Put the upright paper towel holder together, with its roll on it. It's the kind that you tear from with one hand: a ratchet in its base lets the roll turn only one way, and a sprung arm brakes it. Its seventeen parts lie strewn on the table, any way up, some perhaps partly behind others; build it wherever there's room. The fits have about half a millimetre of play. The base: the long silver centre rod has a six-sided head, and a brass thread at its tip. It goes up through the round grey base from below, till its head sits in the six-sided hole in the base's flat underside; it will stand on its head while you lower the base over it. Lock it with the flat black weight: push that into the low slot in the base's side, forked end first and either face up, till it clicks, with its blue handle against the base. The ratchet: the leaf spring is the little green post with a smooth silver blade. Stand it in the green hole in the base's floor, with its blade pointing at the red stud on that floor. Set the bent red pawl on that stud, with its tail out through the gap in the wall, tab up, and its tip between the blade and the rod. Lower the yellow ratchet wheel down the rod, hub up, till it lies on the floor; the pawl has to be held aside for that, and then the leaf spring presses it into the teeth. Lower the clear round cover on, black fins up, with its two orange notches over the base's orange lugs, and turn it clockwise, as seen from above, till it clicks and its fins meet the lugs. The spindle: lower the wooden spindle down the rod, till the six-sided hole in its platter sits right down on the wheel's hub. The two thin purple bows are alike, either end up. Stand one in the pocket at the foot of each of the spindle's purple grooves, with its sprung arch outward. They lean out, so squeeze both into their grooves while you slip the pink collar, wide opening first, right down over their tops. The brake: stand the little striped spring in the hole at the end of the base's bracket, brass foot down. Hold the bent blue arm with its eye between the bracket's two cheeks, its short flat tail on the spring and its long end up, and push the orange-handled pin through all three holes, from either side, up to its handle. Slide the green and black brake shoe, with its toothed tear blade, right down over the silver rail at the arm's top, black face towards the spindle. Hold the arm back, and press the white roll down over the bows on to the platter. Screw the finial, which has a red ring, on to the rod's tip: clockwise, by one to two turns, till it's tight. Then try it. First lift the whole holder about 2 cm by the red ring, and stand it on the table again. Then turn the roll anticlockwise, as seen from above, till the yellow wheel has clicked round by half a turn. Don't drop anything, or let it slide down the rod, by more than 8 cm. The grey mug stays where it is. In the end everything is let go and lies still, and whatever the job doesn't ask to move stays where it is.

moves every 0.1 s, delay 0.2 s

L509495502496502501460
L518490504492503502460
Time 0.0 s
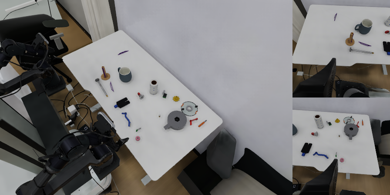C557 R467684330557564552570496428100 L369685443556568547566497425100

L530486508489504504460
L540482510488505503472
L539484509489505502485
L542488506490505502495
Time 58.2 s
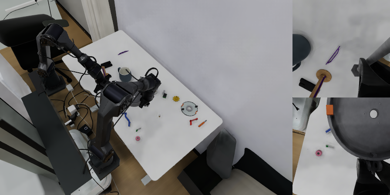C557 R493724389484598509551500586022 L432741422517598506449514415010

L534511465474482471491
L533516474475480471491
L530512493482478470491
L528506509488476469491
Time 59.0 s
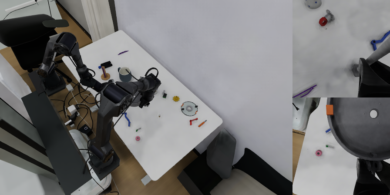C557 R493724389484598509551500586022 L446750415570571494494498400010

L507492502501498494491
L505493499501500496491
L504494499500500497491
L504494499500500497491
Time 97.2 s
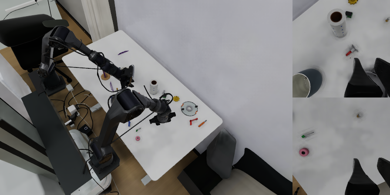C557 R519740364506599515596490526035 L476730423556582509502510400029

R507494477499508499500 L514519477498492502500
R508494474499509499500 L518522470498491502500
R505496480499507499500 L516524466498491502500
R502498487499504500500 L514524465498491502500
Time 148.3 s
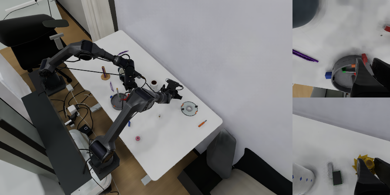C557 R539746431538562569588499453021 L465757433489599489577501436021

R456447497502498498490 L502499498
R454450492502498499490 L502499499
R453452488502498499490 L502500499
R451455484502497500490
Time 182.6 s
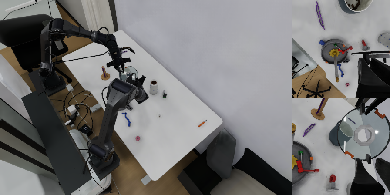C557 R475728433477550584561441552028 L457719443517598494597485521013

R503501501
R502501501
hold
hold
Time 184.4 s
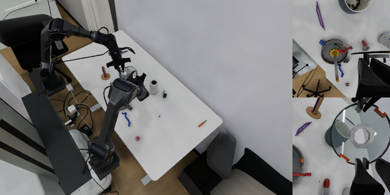C557 R476729439477549584559438552028 L457719443517598494597485521013

R500502502
R500502501
R500502501
hold
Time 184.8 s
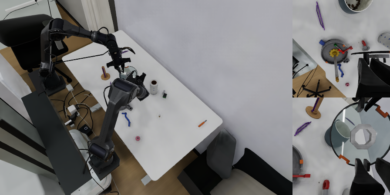C557 R476730440477549584559438552028 L457719443517598494597485521013

hold
hold
R500500500499500500472
R500500500500500500472
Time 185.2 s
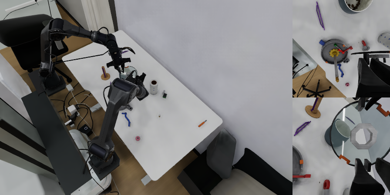C557 R476730440478550584560439552028 L457719443517598494597485521013

R500500500500500500486
R500499500500499499495
R500499500500499499495
R500499500500499499495
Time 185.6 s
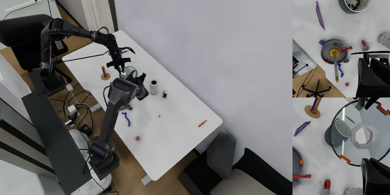C557 R476730440478550584561440552005 L457719443517598494596485521013

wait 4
L500500500500500500514
L499500500500500500514
L499500500500500500511
hold
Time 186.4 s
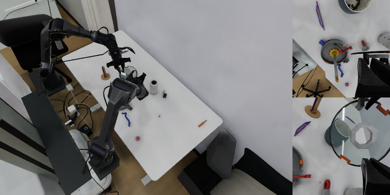C557 R476731440478551583560439553005 L457718443517598494596485522024

R499498501
R499498501
R500498501
R500498500
R500498500
R500498501
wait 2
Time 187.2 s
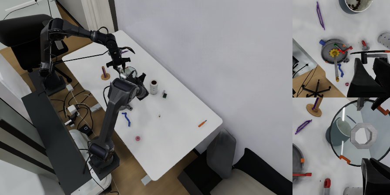C557 R476731440478551583559439553005 L457719443517598494596485522025

hold
hold
hold
hold
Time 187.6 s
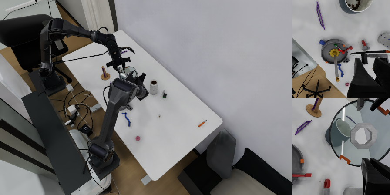C557 R476731440478551583560439553005 L457719443517598494596485522025

L500494501
L500487502500499499500
L499478502
L498471503
L498470503
L497471503
L499481502
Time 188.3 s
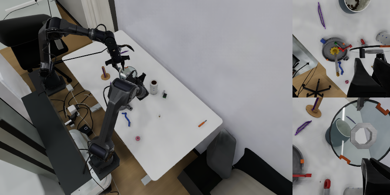C557 R476731440478551583560439553005 L456712443517598494596484521025

L500488502
L502494502
L502496502
L503495502
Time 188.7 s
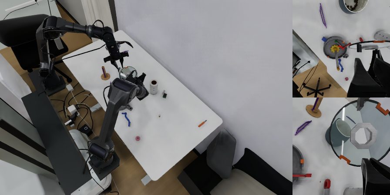C557 R476731440478551583560439553005 L455708443517598494596484521025

L503495501
L502496501
L501498501
hold
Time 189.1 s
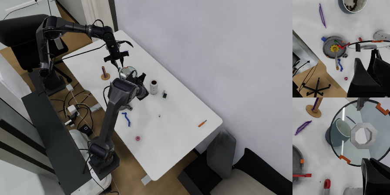C557 R476731440478551583560439553005 L456707443518598494596484522025

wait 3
R509501495496509501495 L496492503504503499500
R518502490492517501495 L493484505507506498500
R527505479485529503495 L488479507510509498500
R530509470479536505495 L485480507511510499500
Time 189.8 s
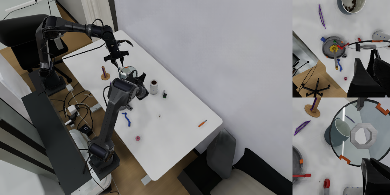C557 R478730440483552584564441549005 L455704445520598497596481520025

R514506471477536509495 L487490502507508500500
R497502475478533512495 L492498499504506501500
R472493486482527514495 L495503497501503502500
R455487494485522515495 L497505497501503502500
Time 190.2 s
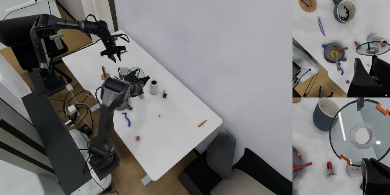C557 R484729433510568572583454532005 L452698447523597504597477512025

R447482497487518515495 L497505497
R445479497489517514495 L498505496
R454483494491514511495 L498504497
R463487492492511508495 L499503498
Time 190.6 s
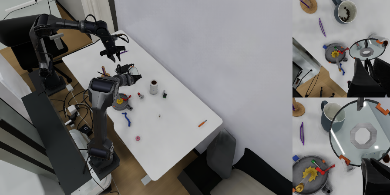C557 R468723432512580559595473517005 L452698447521598504597478511025

R480493493494506504495 L499502500
R493498494496503502495
R500500496497502500495
R502501497
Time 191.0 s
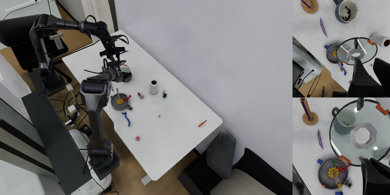C557 R458720431511584554598481510005 L451699446521598504597479510025

R503500497
R503500498
R502500498
hold
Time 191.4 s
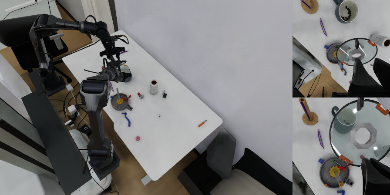C557 R458720430511584552598482508005 L451699446521598504597479510025

hold
hold
hold
hold
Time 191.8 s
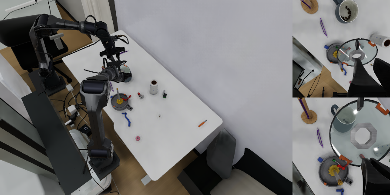C557 R458720430512585552598481509005 L451699446521598504597479510025

L501505503
L501509506499499499500
L501516508
L503519508
L505518507499499499500
L506516504
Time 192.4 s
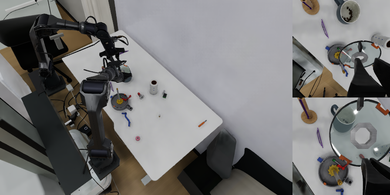C557 R459720430512585552598480509005 L450702448520598504598480509025

L506513503
L506512502
L505511502
L505509501
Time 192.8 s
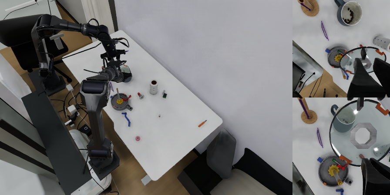C557 R459720430512585552598480509005 L451707449520598504598480509025

L505509501
L505509501
L505509501
L505507500
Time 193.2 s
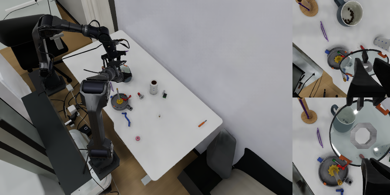C557 R459720430512585552598480509005 L451709449520598504598480509025

L504504500
L504503500
L503502500
L504502500
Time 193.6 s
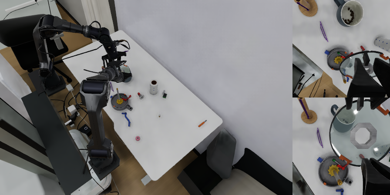C557 R459720430512585552598480509005 L451710449520598504598480509025

L503502500
L502501500
hold
hold
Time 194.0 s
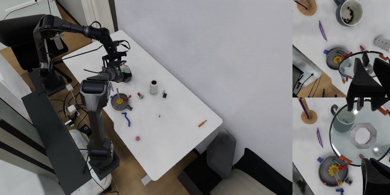C557 R459720430512585552598480509005 L452711449520598503597479510025

L500500501499500500475
L500500500499500500475
L500500500500500500487
L501499500500500500495
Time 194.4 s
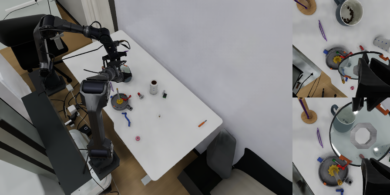C557 R459720430512585552598480509005 L452711449520598503597479510005

L501499500500500500495
L501499501500500500495
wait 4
R500500500500499500514
R500500500500499500514
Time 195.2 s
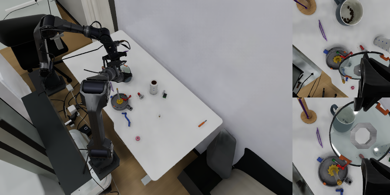C557 R459720430512585552598480509005 L452711449520598503597480509005

R500500500500500500511
R499502500
R499503500
R500503499
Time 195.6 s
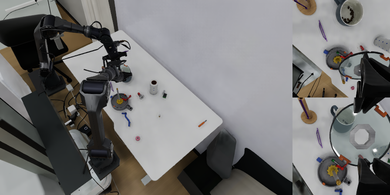C557 R459719430512584552597480510018 L452711450520598503597480510005

R500503499
R500503499
R500503499
R500502499
R500502499
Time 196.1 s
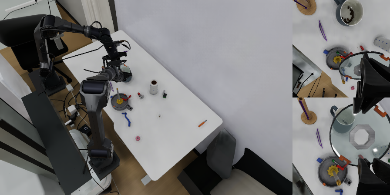C557 R459719430512584552598480509018 L452711450520598503597480510005

R500502499
R500502499
R500502499
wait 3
R498495496 L501499500
R497490493 L502498500500499499496
R497484486499501501500 L501498500
R498479481499503502500
R504491473494512509518
R509506468491520515518
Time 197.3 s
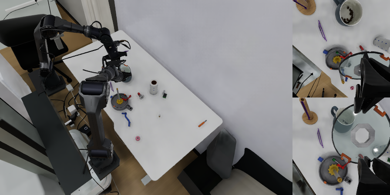C557 R458716428512584553598481508018 L453711450521598503597479510005

R512527463486531523510
R515540460483539529500
R511544460482544533500
R506546460481546534500
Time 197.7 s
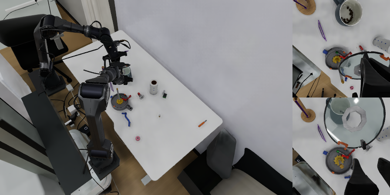C557 R461720419507591540598500482036 L453710450521598503597479510005

R499540464482546535500
R495535468483546536500
R492528474484546536500
R490523479485546537500
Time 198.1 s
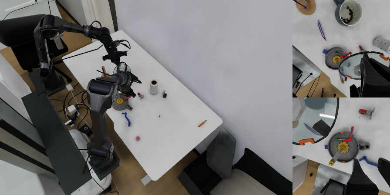C557 R463733408489597523571524433036 L453710450521598503597479511005

R489517486487546537500
R489513492488546537500
R493508499490546537500 L499503490496502503495
R497504505491546538500 L497505479491503505495
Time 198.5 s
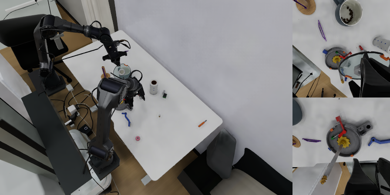C557 R461740404465591522516529406036 L453710450521598503597479511005

R503509508492542534500 L494509465484505508495
R508515509493537530500 L492514455478507511495
R513530506493526521500 L491521453477508512495
R517541505493517514500 L490525454478507512495
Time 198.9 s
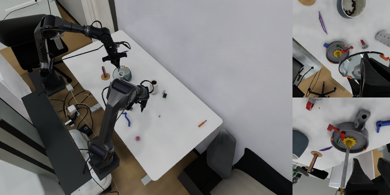C557 R463745405449579535461515409036 L452712442517598490598484511005

R516541502494510508500 L491527465483505510495
R512537500495506506500 L492527473488504509495
R507521500498504504500 L493519483493503506495
R504509502500503503500 L493513489496503505495
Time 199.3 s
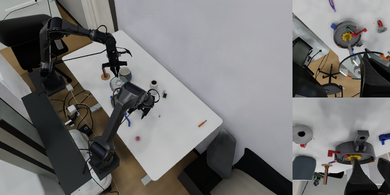C557 R467759405446576536447503415036 L450719432507595470599495510005

R502500502 L495507492497502503495
R502497503 L496506493498502503495
R502497503 L496506494498502503495
R501497502 L496506494498502503495
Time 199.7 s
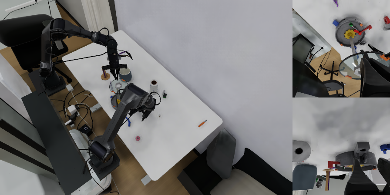C557 R468762405446576536445501416036 L450720430506595468600497509005

R500497502 L496504495498502502495
R499498501 L497502496
R498498500 L498501498
R498498500 L498501499
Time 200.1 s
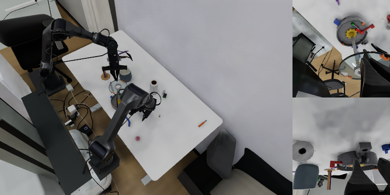C557 R469762406446575538444502417036 L449722429504594467600499508005

hold
hold
hold
hold
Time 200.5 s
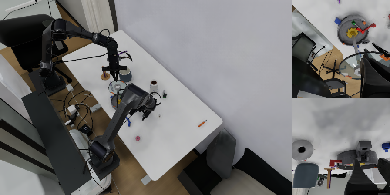C557 R469762406445575538445501417036 L448722429503594466600500507005

hold
R498502501 L500503500
R496504502500499500500 L500506500500501500495
R493507503 L500514499
R492510505 L500521500500502500495
R491511506 L502528501
R491512507 L504533502
R493511506 L505536503
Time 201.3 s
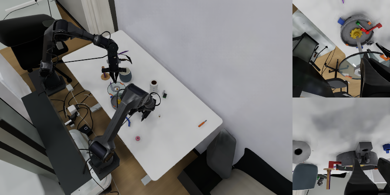C557 R466764406444574538445501417036 L446728428499594465600503505005

R495510505 L505537503
R498507503 L505537504
R500505502 L505536504
R501503502 L505525504502499498495
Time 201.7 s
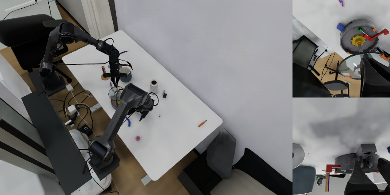C557 R464766408444574538445501417036 L447740428499594465600502504005

R501503502 L505522505502498498495
R501502501 L505519505502498498495
L505519504
L504515504
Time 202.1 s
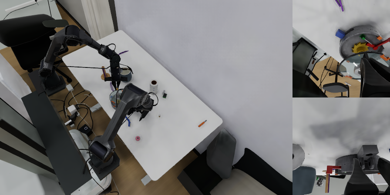C557 R464767408445575538445501416036 L447748428500594465600502505005

R500501500499500499464 L504513503
R500500500499500500464 L504511503
R500500500500500500478 L504511504
R500500500500499500479 L504510504
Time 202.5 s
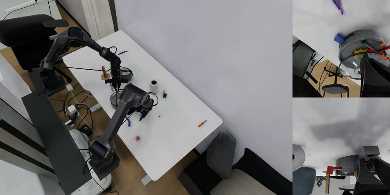C557 R464767408445575537445502416021 L447752428500594466600502505005

R500500500500499500479 L504508504
R499500500500500500479 L504508504
L505508504
L505506504
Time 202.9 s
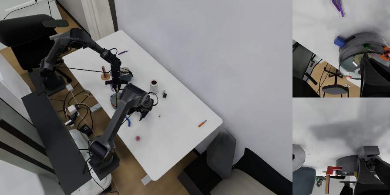C557 R464767408445575537445502416022 L447755428500594465600502505005

L505503504
L504501504
L504500504
L504500504
